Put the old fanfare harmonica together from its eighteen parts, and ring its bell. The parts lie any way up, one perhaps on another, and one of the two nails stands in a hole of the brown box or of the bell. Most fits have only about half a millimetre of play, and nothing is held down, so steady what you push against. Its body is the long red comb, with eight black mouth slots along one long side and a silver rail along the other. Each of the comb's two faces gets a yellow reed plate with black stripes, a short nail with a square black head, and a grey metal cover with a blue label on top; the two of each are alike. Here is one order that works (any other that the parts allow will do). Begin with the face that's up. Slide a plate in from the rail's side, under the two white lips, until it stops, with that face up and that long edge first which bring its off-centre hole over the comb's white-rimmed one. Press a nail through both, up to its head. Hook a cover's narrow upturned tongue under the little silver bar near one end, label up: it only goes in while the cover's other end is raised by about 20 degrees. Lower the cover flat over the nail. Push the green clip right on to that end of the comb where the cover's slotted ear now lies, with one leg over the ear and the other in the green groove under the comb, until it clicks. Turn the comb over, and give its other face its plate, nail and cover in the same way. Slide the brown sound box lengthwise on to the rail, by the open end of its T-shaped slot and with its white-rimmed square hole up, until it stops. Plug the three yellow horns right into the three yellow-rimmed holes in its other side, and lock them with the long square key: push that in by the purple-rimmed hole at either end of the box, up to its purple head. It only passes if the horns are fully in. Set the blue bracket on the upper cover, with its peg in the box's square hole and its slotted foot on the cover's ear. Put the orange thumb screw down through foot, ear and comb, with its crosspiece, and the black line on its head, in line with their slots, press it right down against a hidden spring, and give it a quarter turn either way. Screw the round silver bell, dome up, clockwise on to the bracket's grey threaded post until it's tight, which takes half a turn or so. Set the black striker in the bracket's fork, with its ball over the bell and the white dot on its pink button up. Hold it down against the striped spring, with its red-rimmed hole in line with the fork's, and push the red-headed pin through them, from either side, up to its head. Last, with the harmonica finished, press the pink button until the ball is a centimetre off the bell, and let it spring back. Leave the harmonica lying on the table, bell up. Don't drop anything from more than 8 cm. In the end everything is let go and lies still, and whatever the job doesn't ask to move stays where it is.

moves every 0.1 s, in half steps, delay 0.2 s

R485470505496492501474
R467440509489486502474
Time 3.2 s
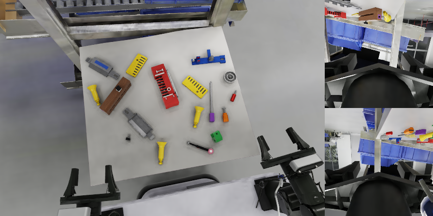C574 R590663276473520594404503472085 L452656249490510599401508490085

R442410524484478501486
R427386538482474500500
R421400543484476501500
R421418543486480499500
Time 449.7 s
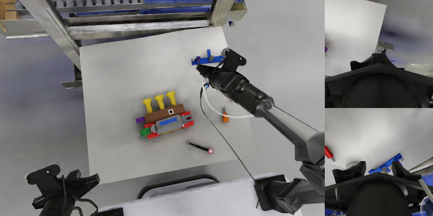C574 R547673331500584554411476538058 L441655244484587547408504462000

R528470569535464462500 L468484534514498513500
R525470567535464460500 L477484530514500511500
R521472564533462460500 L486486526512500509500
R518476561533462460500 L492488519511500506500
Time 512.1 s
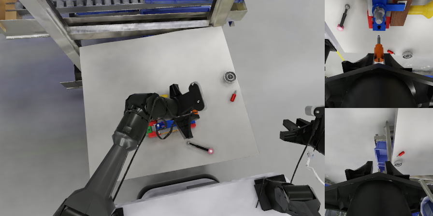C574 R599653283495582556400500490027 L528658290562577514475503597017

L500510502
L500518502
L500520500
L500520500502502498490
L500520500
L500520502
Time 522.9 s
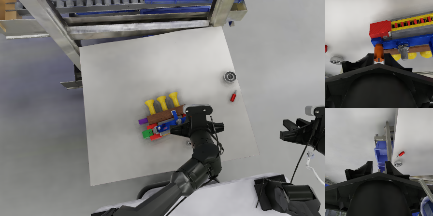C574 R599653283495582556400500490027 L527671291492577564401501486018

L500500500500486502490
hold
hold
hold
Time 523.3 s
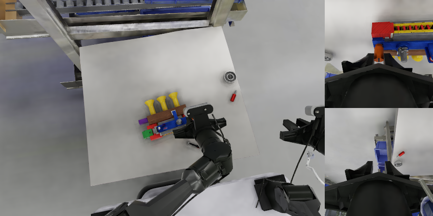C574 R599653283495582556400500490027 L527671291484576563403502474018

hold
L500500502502498502520
L500498502502498502520
L497498503502500502516
L493472513508500502500
L491474512508500502500
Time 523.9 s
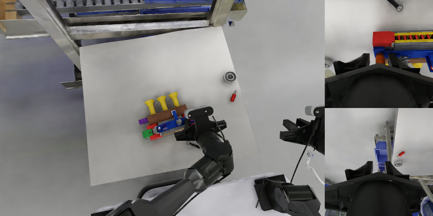C574 R599653283495582556400500490027 L528675289484579560404500474036

L491476512508500502500
L494478511506500501500
L494480509
L497482505
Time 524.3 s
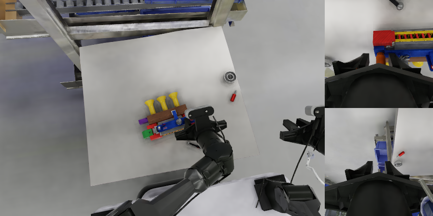C574 R599653283495582556400500490027 L528674289484578561403500474036

L499486504
L499490504
L500496502
hold
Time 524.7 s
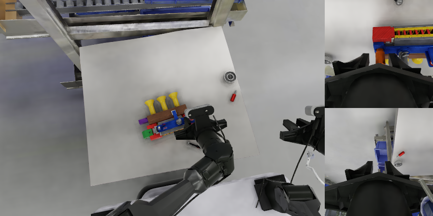C574 R599653283495582556400500490027 L528672290484577562403501474036

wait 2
L501488496500500500494
L502476490500500500494
L505462485
L509456479498502498500
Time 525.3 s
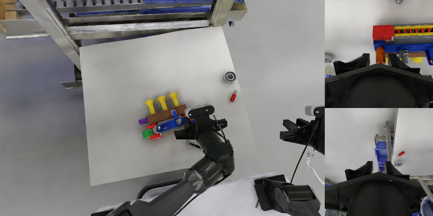C574 R599653283495582556400500490027 L528670290483577562404500474031

L500462480490512500500
L490470481481522502500
L477482485474530507500
L465492491471534510500
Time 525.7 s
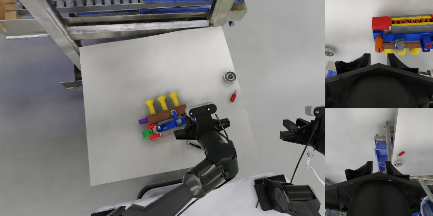C574 R599653283495582556400500490027 L527663288486578561402499478031

L461502490469538510500
L462508488469540510500
L466514485468542507500
L469518483468544505500
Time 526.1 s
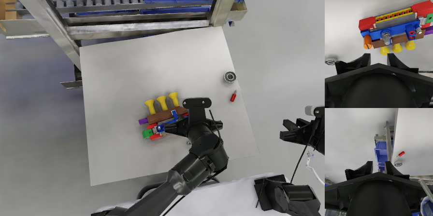C574 R599653283495582556400500490027 L519659287491586551400491497031

L473520482471544500500
L477520481474546497500
L484518480477546493500
L490516481477548491500
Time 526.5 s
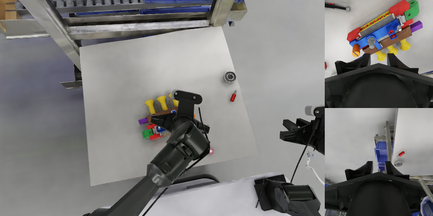C574 R599653283495582556400500490027 L511659285498593537404488525031

L496514483483548486500
L497512483483548484500
L501510484486548481500
L507508485489548477500
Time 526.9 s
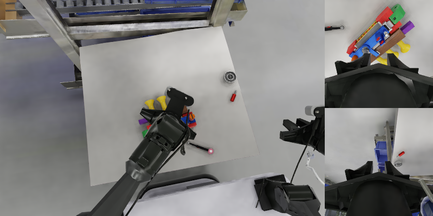C574 R599653283495582556400500490027 L506659283507596528412492547031

L511508486493548474500
L513506486496546472500
L516504491500546469500
L519500496503544468500
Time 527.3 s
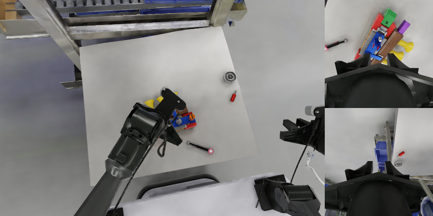C574 R599653283495582556400500490027 L501659281519596521428499570031

L522498501507542467500
L525498505509540465500
L527500508514538462500
L528504512517536461500
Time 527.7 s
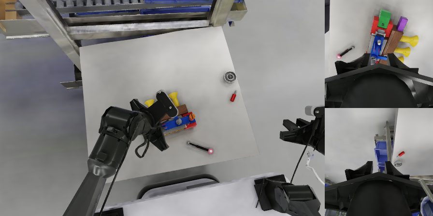C574 R599653283495582556400500490027 L499658280533593517449503586031

L532512513511524466500
L536516514506510471500
L538518512501500476500
L538518512499496477500
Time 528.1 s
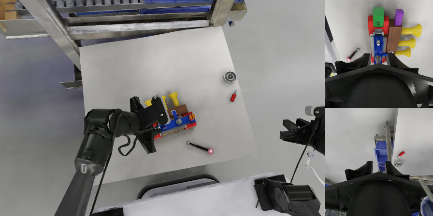C574 R599653283495582556400500490027 L498659280544588516468499595031

L538518512497494477500
L538520512497494477500
L536520514497494477500
L534516513494492478500
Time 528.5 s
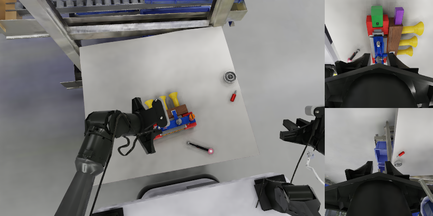C574 R599653283495582556400500490027 L499662280546587516471498596031

L534512513494490480500
L532508511492490480500
L532508511492490480500
L532508511492490480500
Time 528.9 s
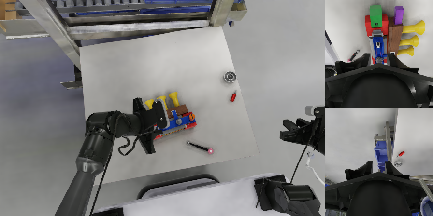C574 R599653283495582556400500490027 L499663280547587517472497596031

L533508509492490480500
L529504508494490482500
L523498505495492485500
L518492504496494489500
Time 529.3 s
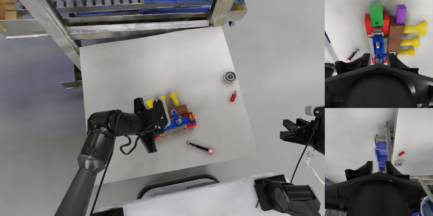C574 R599653283495582556400500490027 L501665281550585516470500595031

L512492501498498491500
L508494500
L504496499
hold
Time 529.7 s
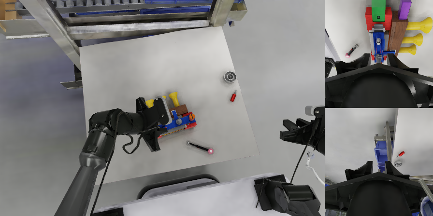C574 R599653283495582556400500490027 L503664282553583516467503595031

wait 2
L504508499
L509518498500504502500
L511526498
L511532498
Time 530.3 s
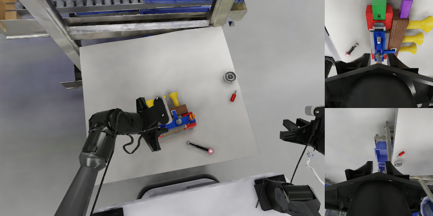C574 R599653283495582556400500490027 L503664282554583516468503595031

L513530499
L513526499
L511522498
L509520498
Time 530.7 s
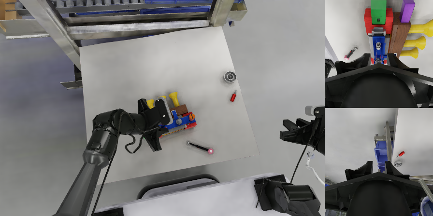C574 R599653283495582556400500490027 L504669282553583515468503595031

L506520499500500500500
L506520499
L506518499
L506512499
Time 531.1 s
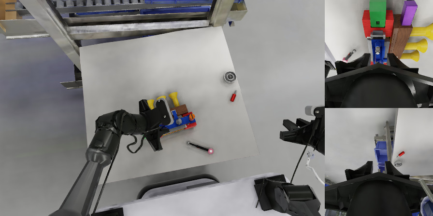C574 R599653283495582556400500490027 L504672283553583516467503594031

L505506497
L505502495
L505502495
L505502495
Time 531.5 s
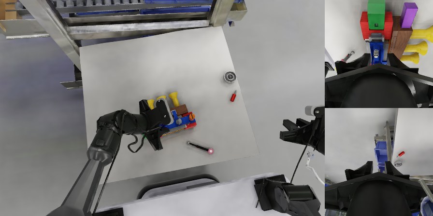C574 R599653283495582556400500490027 L504673283553583516467503594031

L505502495
L503502495
L503502497
hold
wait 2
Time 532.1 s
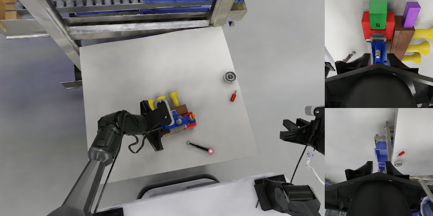C574 R599653283495582556400500490027 L505674282553583515468503595031

hold
L500498500500500500469
L500500500500500500469
L500500500500500500483
L500498500500500500485
L500498500500500500485
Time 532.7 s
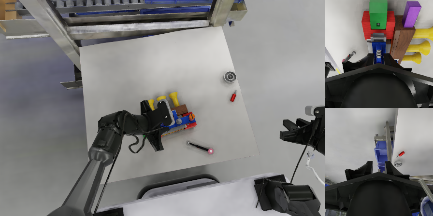C574 R599653283495582556400500490027 L505674282553583515468503595016

L500500500500500500485
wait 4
L498498500500484498490
L496498501502470498490
L494498501500460498490
L493498503500456498490
L494498501500458498490
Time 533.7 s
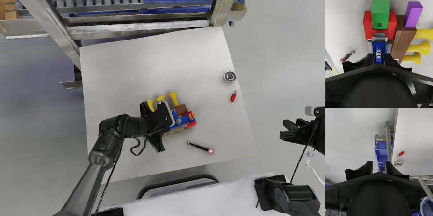C574 R599653283495582556400500490027 L505674282552583522458502591016

L494500499500458500490
L495500497500458500490
L495500497500458500490
L497500497500458500490
